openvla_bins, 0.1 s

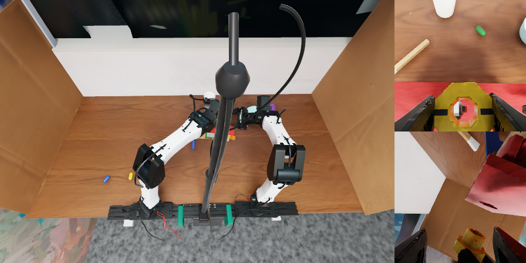R 155 -63 964, -83 -2 56, -11 98 -13, 52. L 73 -65 936, 16 -19 97, 99 2 -16, 40. Camera 995, 1 -55 -84

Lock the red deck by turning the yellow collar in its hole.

128 128 128 128 128 128 144 129 133 135 127 130 127 74
